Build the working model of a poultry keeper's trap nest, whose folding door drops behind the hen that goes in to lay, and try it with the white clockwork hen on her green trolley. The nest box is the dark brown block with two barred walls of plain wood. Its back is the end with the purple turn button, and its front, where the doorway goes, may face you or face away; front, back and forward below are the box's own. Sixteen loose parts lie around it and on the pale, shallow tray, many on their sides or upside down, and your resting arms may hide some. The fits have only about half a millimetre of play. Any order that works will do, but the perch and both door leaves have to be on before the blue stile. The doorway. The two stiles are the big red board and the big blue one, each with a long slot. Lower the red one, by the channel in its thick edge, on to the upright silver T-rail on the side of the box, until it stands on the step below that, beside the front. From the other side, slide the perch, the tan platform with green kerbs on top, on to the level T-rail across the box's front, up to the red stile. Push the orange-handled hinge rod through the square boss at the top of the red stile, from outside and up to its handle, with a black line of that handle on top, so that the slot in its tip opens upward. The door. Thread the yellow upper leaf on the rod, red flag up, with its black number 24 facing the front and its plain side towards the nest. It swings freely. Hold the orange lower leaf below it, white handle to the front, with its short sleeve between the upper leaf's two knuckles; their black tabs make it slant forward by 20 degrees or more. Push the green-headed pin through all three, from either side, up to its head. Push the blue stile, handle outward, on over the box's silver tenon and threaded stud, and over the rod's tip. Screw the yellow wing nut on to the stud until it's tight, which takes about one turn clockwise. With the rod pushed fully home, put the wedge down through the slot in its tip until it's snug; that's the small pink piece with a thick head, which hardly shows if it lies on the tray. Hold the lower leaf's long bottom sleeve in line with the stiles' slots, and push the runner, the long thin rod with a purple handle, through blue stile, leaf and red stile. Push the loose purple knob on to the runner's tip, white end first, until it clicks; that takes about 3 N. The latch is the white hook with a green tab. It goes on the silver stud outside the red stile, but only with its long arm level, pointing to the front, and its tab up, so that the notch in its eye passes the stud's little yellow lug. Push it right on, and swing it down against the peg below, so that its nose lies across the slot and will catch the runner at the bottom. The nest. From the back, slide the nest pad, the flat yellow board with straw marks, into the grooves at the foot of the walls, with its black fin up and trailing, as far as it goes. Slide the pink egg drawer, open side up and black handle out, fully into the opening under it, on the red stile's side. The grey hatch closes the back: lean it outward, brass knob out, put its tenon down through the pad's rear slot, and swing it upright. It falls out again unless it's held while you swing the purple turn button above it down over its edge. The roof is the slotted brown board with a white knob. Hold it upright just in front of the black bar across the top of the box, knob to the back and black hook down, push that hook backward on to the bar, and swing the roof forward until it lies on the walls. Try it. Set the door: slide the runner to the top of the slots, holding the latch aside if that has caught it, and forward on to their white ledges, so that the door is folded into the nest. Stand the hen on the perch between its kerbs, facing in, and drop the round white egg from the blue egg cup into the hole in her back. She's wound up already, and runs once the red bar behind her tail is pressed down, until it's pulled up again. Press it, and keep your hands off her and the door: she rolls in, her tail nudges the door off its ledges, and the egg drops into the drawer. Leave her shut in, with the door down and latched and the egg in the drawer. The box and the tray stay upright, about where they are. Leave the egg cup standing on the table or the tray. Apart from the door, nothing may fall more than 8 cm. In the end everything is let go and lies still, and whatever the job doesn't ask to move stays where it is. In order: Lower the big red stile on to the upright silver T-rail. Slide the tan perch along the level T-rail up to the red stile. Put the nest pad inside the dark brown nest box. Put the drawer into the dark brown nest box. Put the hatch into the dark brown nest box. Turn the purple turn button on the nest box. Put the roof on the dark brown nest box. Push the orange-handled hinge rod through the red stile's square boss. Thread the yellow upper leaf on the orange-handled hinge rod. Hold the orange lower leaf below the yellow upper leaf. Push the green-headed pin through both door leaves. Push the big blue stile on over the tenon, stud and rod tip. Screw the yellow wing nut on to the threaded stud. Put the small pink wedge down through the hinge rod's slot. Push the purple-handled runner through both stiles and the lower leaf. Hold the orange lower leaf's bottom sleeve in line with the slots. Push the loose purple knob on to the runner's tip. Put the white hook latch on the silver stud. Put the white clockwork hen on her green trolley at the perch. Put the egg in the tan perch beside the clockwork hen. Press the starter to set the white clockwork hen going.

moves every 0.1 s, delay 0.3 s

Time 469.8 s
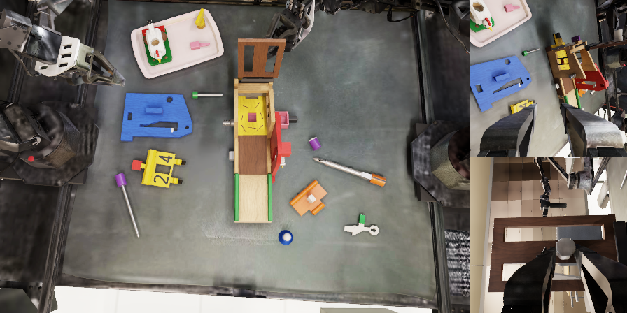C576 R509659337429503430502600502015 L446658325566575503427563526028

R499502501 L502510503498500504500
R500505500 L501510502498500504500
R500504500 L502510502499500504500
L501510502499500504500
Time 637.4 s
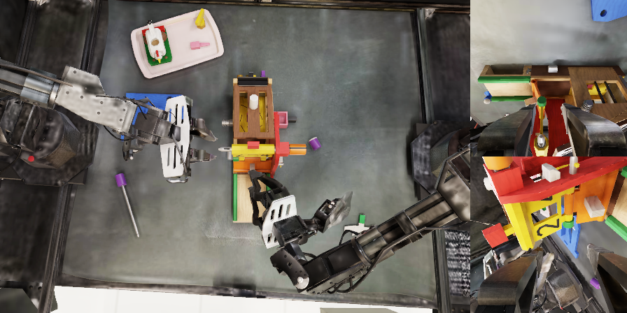C576 R507680283461547579499586449041 L485685302550587505504503400031

R506465495498488505500 L487505508496488504506
R508465496498488506500 L490505509495486504506
R509466495498488506500 L491506510495486504500
R510467496498487506500 L492505509495486504500
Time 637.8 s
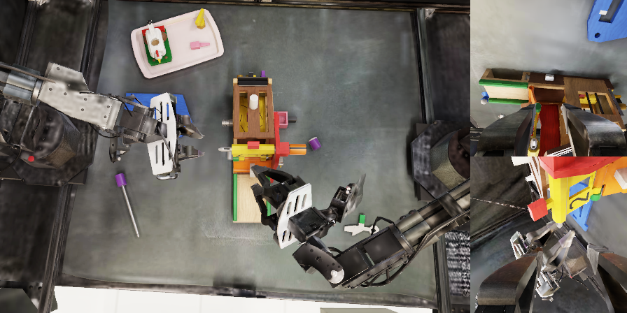C576 R509665282447546571499583445041 L480685303547588506515498401033

R512469496499487505500 L492505509495485504500
R512471495500487505500 L492504508495486503500
R514471496500487506500 L494504508495486503500
R515472496500486506500 L493504509495485503500
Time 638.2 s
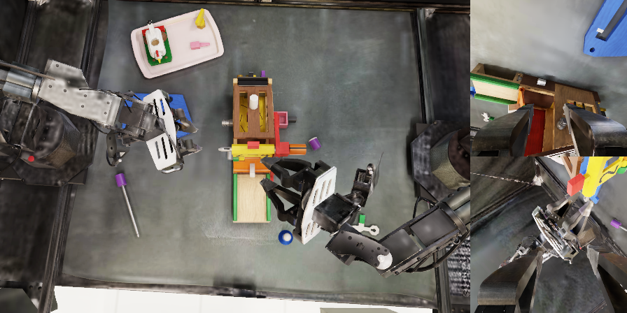C576 R512650282433543561499581442041 L478687306543590508532493405037

R515475496501487505500 L493503508495485503500
R516476496501487506460 L494503507495485503500
R518478496502487506460 L494503508496485503500
R517480496502487506473 L494503508496486503500
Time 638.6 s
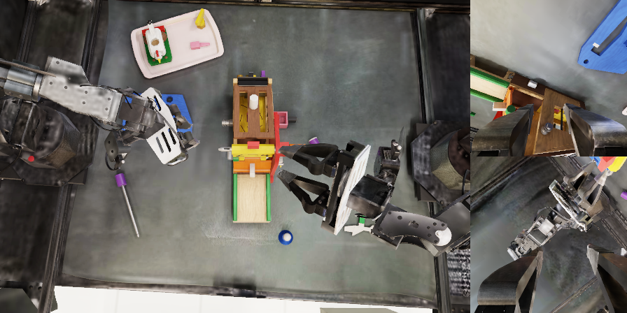C576 R518636283420536549500581441041 L476688309539592510548489413037

R520483497503487506493 L494502508495484503500
R522484497504486506500 L493502509495482503500
R515492496503489503500 L495502506496486502500
R509512496506491499500 L495502506496486503500
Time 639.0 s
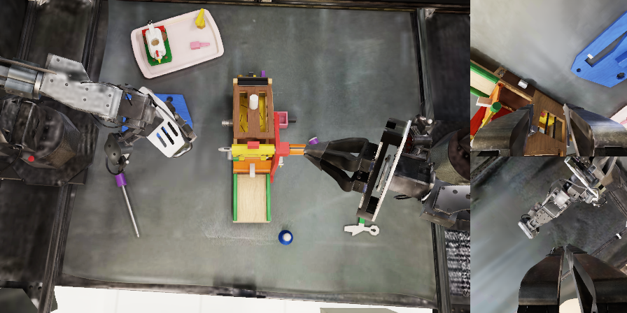C576 R526625284411526537499581441000 L473689312534593511563486424037

R505530497509493495500 L493502508495482503500
R501542500511495491500 L493503509495481503500
R497550501511497488500 L493503508496483503500
R495552504511499487500 L494502506497485503500
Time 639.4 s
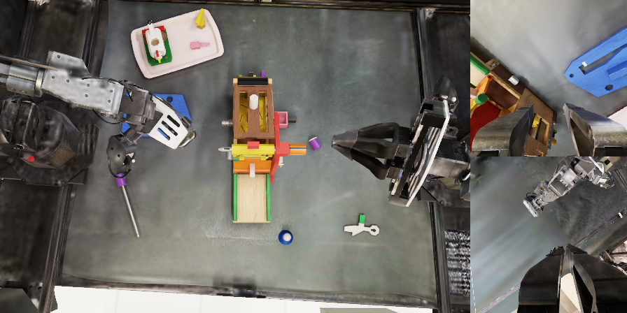C576 R533623285406520527502583444000 L471689315529595513577485438037

R496554505511499487500 L493502505497486503500
R497556506511500486500 L493502506497485502500
R498555507511500486500 L494501506497485502500
R500556507510499485500 L494501505497485502500
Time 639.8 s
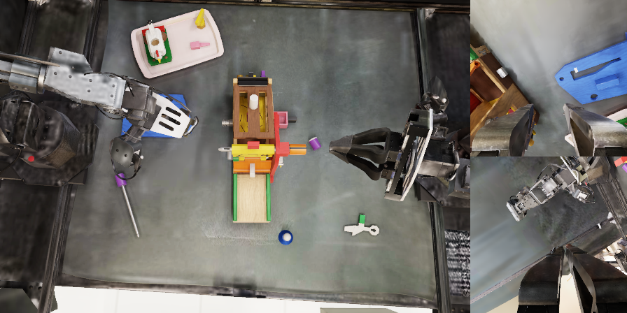C576 R534635287407526527511588454000 L468690317524596514588485455037

R503555509510500485500 L493501505497485502500
R504553510509500486500 L493502505497486502500
R503541507507500489500 L496501503498491502500
R503536506506500490500 L497501502498492502500
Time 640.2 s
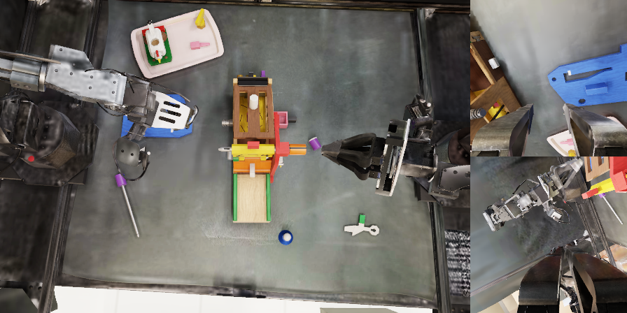C576 R535650290411534529522590463000 L466690319519597514595485472037

R503533506506500490500 L497500501498492501500
R503532505505500490500 L496501502499492501500
R503529505504500492500 L497500501499494501500
R503527504504500492500 L498500501499495501500
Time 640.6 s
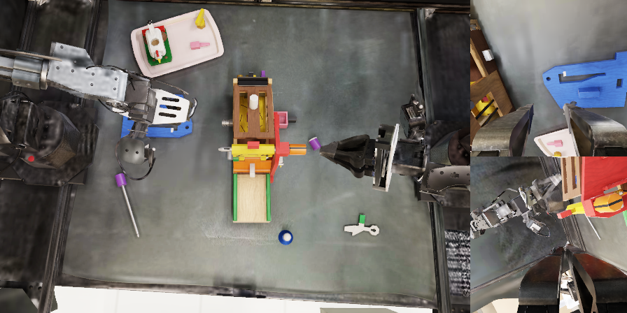C576 R537659292413539531529590469000 L464691320516598514598486483037

R502524504503501493500 L498500501499495501500
R502523504503501493500 L499500500499496501500
R502522504503501493500 L498501501499496501500
R502523503503500493500 L499501501499496500500
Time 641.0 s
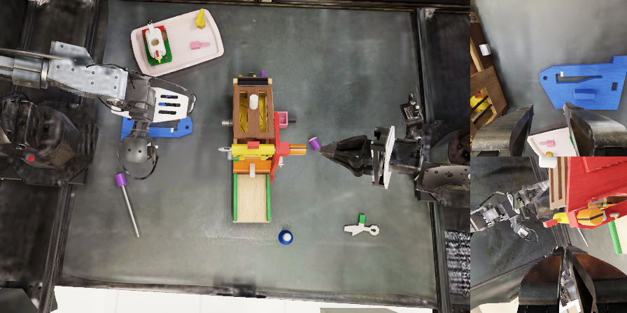C576 R538663294415542531533590472000 L463691321514598514599487489037

R502523504504500493500 L498501501499496501500
R501519503503500494500
R500517503503501495500
R499514501502501495500
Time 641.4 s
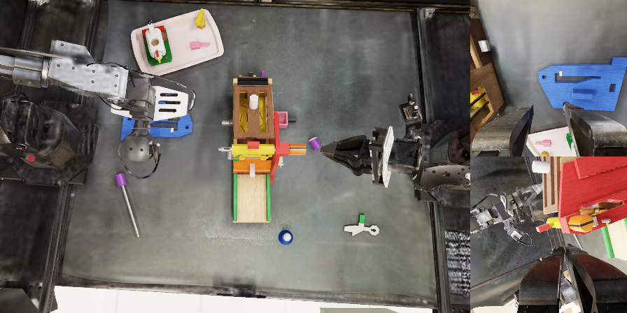C576 R539666295416543532536589473000 L463691321514598514599487492037

R500515501502501495500
R500514501501501495500
R499513501502501496500
R500513501502501496500
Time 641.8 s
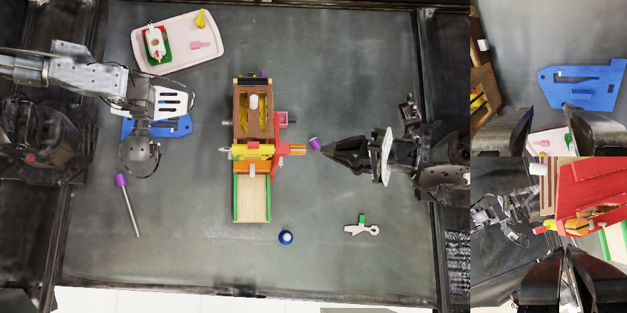C576 R539667295416544532537589474000 L463691321513598514599488493037

R499513501502501496500
R499514500501501496500
R499514500501501495500
R500513501501501495500
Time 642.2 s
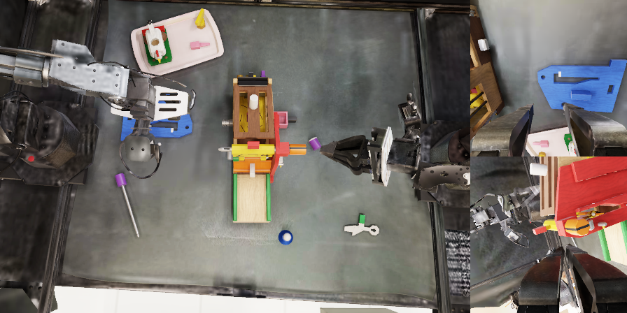C576 R539667295416543532536590475000 L463691321513598513599488494037

R499513501501501496500
R499513501501501496500
R499513500501501496500
R499513500501501496500
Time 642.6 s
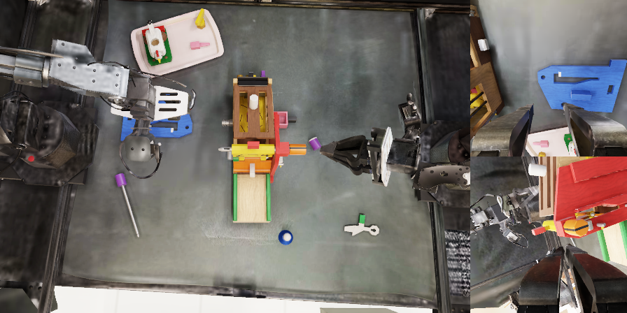C576 R539667295416544532537589474000 L463691321513598513599488494037

R499513501502501496500
R499513501502501496500
R499513501501501496500
R500514501501501495500
R500513501501501496500
R500513500502501496500
R499513501501501496500
R499513501501501496500
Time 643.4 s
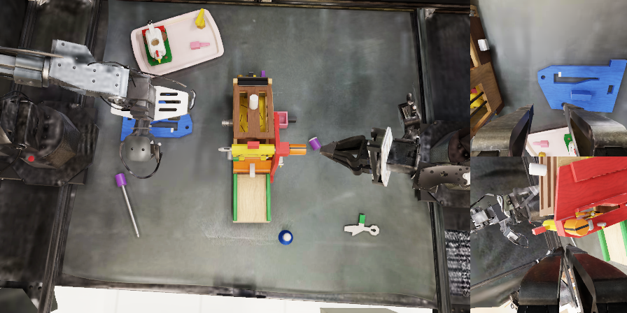C576 R539667295416544532537589474000 L463691321513598513599488494037

R499513500501501496500
R499513500501501496500
R503526506504501492500 L496500503499492501500
R506539511506500488500 L492501505498485502500
R498538510505500488500 L489501507498480503500
R489529508504501491500 L489500508498479503500
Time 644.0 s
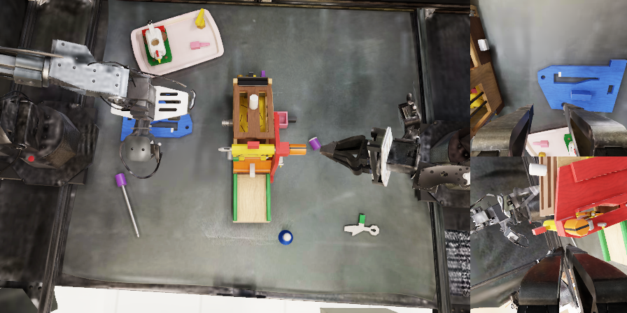C576 R539668295416544532537589475000 L463691321512598513599488497037

R490520504503501494500 L489500507498479503500
R493512502501501496500 L488500508498478503500
R496509500500501497500 L488500507499478503500
R496509500500501497500 L488499507499478503500
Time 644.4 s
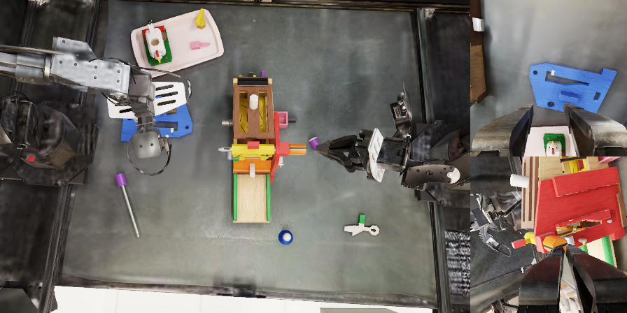C576 R538676298420549535544587479000 L459691323505599513597492523037

R497508500501501497500 L488499506499479503500
R497508500501501497500 L488499506499479503500
R497508501500501497500 L488499505500479503500
R497509500501501497500 L489498505500479503500
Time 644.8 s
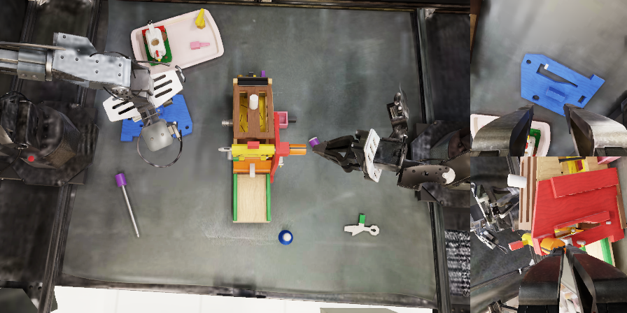C576 R538676298420549534545587479000 L454691325498599512587496549037

R497508500 L488498505500479504500
R497509500501501497500 L488498505500479504500
R497508500 L488498504501479504500
R498508500 L488498503501479504500
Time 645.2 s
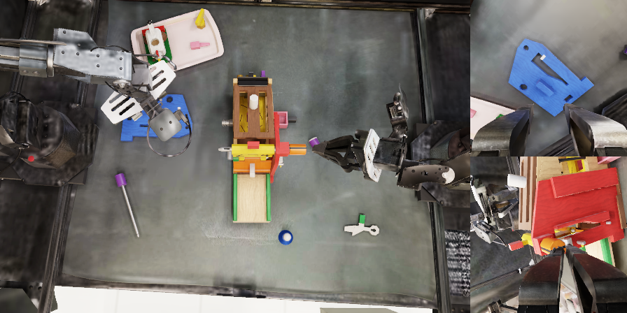C576 R538676298420549534545587480000 L450691326492599510571499570037

R497508500 L488497503501479504500
R497507500 L488497503501479504500
R498509499500501497500 L488497503501478504500
R497508500 L488497503502479504500
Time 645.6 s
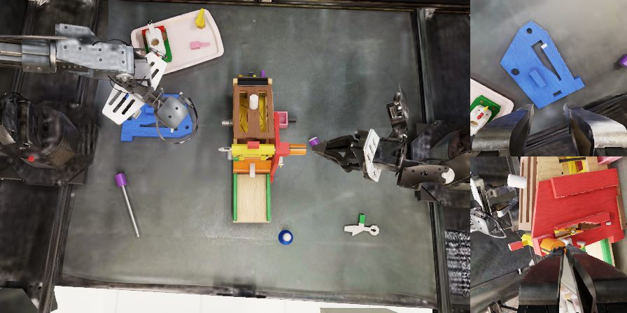C576 R538676298420549534545587480000 L446690327485599507550501587037

R497508500 L489496503502479504500
R498509500500501497500 L489497502502480504500
R497508500 L498502504502482504500
R498508500500501497500 L507506505502485503500
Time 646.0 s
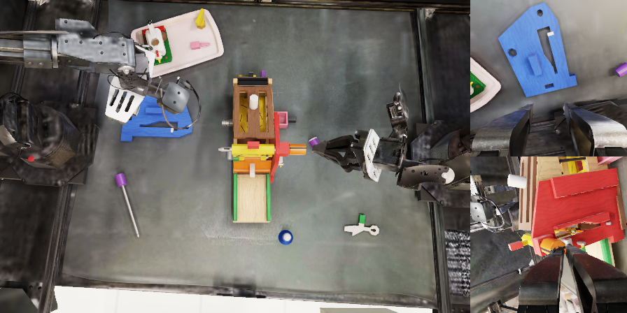C576 R538676298420549534545587480000 L442689327478598504524502597037

R497508500 L517514508501491502500
R498508500 L522517508501496500500
R498508501501501497500 L521518508
R498508500 L517514507
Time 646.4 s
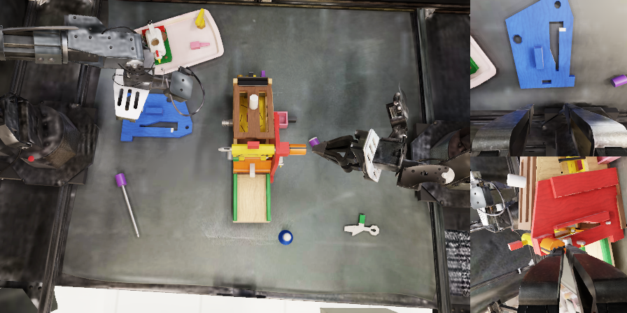C576 R538676298420549534545587479000 L444691328474596500505501600037

R498508501 L512512506
R498508500 L508511505
R497508501 L505510505
R498508500 L504508505
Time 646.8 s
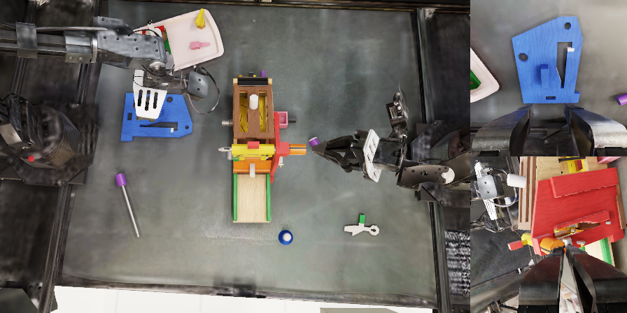C576 R538676298420549534545587480000 L450697330473596500504501600037

R498508500 L504508504
R497508500 L503507504
R497508500 L503507504
R497508500 L503506504
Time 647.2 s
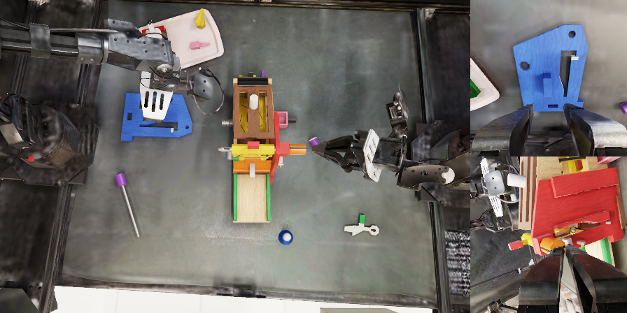C576 R538676298420549534545587480000 L451701331474596500504501600037

R498508501500501497500 L501504503
R498508501500501497500 L500501502
R498506500 L500499502
R498506500 L500499503
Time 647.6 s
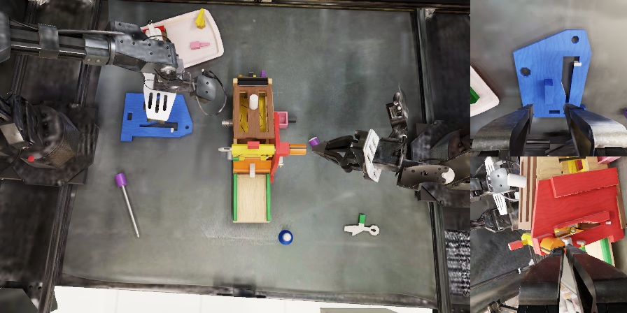C576 R538677298420550534545587480000 L452703332474596500504501600037

R499506500 L500499502
R499506500 L500498502
R498505500 L500498502
R498505500 L499499502
R498505500 L499499502
R499506500 L500498502
R499506500 L500499502
R499505500 L499499502
R499504501 L499499502
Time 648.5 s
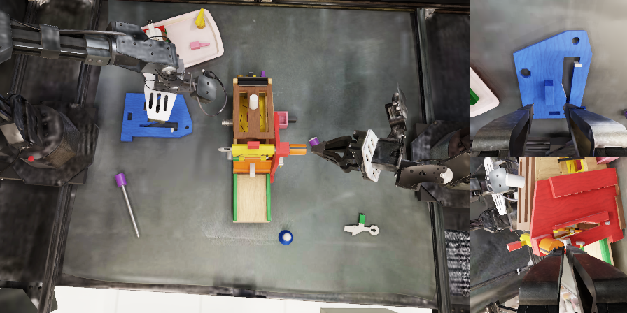C576 R537677298421550534546586480000 L453703332474596500504501600037

R499504501 L499499502
R499503500 L499499502
R499503500 L500498502
R499503500 L500498501
R499503500
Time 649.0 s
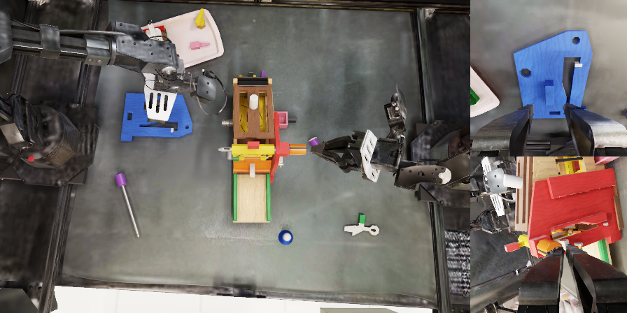C576 R537677298421551534546586479000 L453703332474596501504500600037

R500504500
R500502500
R500502500
R500502500
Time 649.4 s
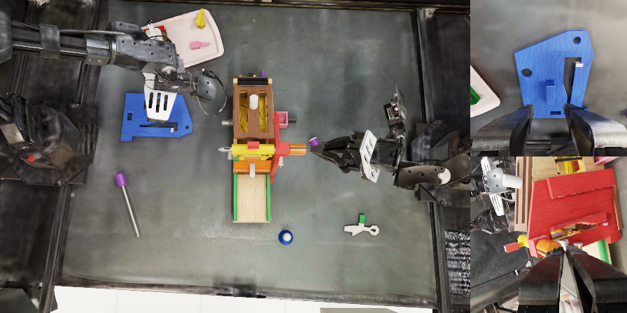C576 R537678298421551534546586479000 L452703332474596501504500600037

R500502500
R500502501
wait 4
R499500500 L498505500
R498499500 L497510500
R497499501500501501500 L495514500
R497499500 L493517500
R497499501 L492518499
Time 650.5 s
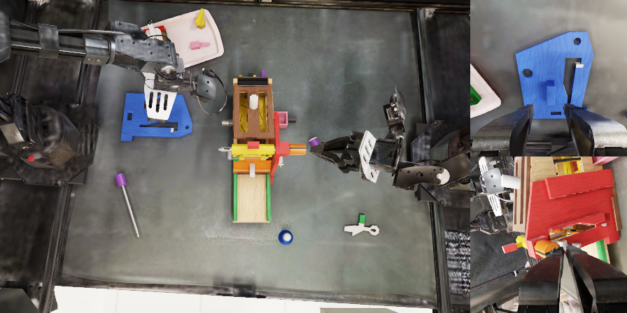C576 R537678298421551535547586480000 L453704332475597501504500600037

R497498500 L491518499
R498498500 L492514499
R498499500 L492512499
L492512499
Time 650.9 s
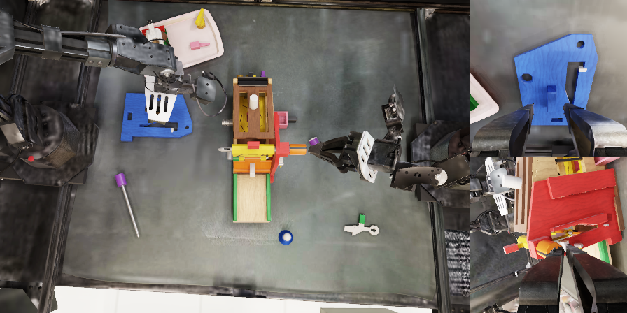C576 R536678298421551535546586479000 L453708332476597501504500600037

L492512499
R498500500 L492512499
R498500499 L492511499
R498499500 L492511499
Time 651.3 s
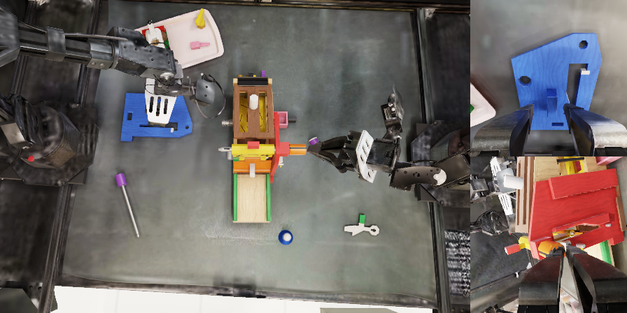C576 R536678299422551536546586479000 L452710332476597501504500600037

L492510499
R498499500 L493509499
R498500500 L494507499
L493506499
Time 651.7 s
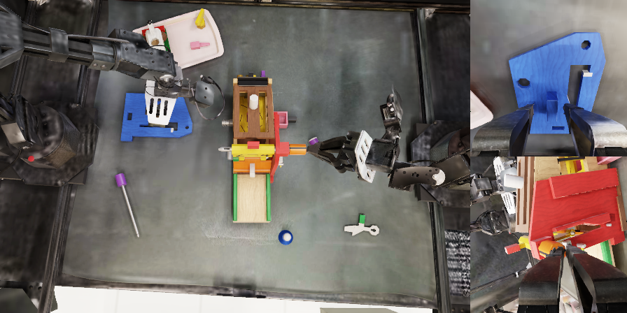C576 R535678298421551535546586479000 L452712333476597501504500600037

L493505499
R499498500 L494505499
L494505498
L494505498
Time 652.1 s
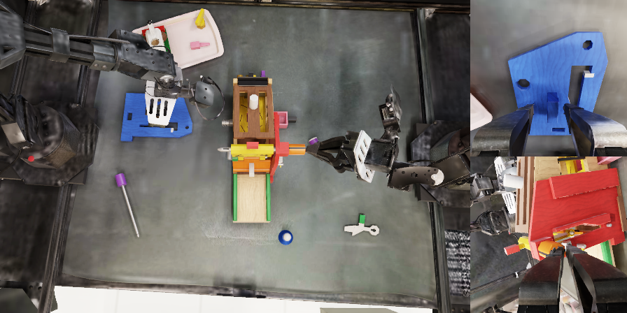C576 R535678298422551535546586479000 L451712333476597501504500600037

L494505498
L494505498
L494505498
L495504499
L496503499
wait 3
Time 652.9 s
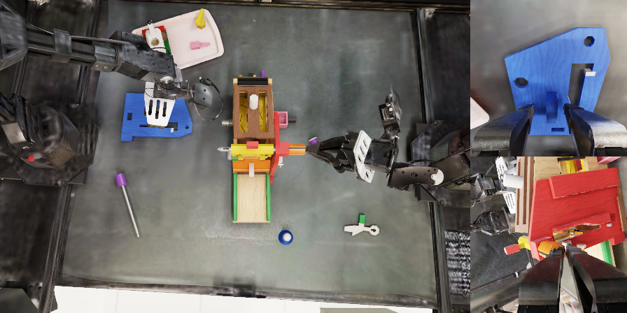C576 R535678298421551535546586479000 L450714332475597501504500600037

L499501500500500500463
R501499499 L499500500500500500463
L501489500500500499478
L502479499500500498487
L507474496500499494487
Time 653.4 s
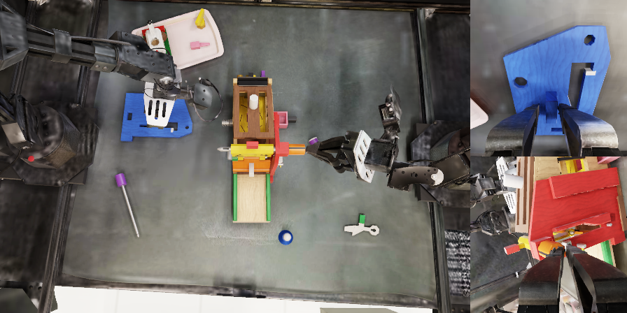C576 R535678298421551535546586479000 L450714332474597501504500600014

L515474494500499488487
L521478489500499482490
L524481485499499479490
L524483483499498478490
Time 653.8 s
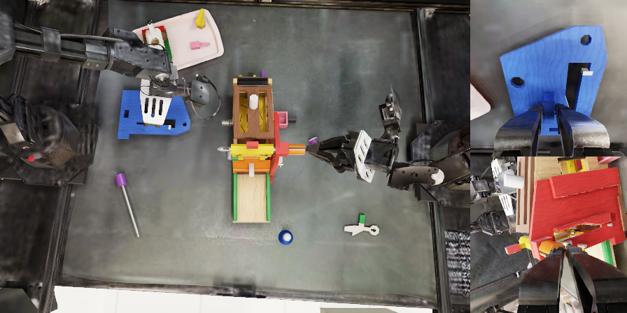C576 R535677299421551535546586479000 L450708332478598501502500600014

L524482483499498477490
L523480483498498477490
L523479482498498477490
L521478483497498477490
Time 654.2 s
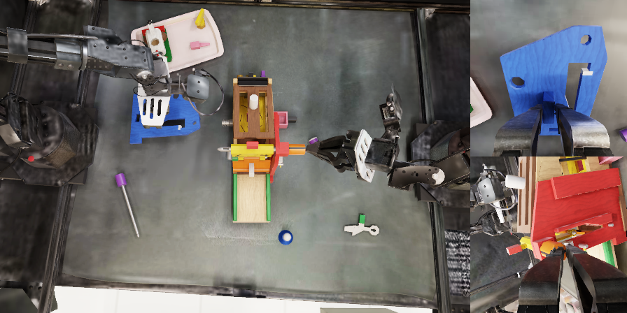C576 R535677299421550536546586479000 L458702327503600501499499600014

L520476483497498477490
L519474484497498477490
L518473484497498477490
L517471485496497477490
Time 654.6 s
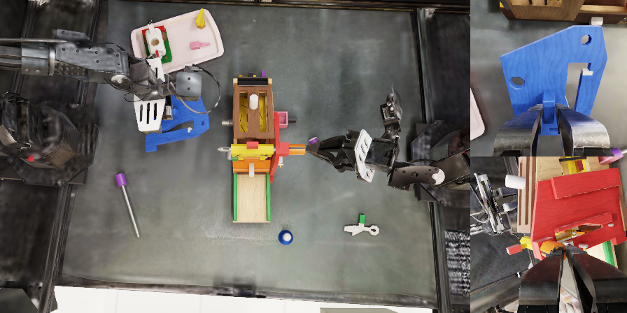C576 R535677299421550535546586479000 L465695322529596500496502600014

L516470485495497477490
L514469486495497477490
L513468486495497477490
L511466487495498478490
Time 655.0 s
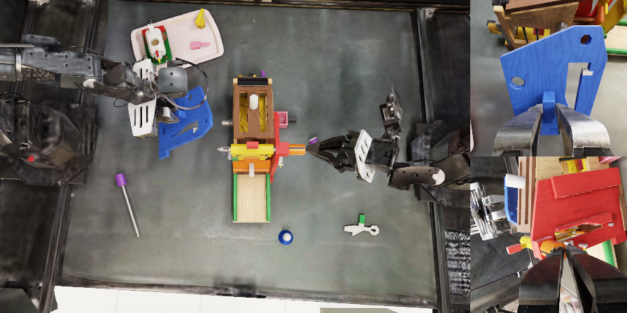C576 R535677299421550535546586479000 L470686318553585498493506600014

L509466488495498478490
L507467490494497479490
L507468490494497479490
L512483488496499482490
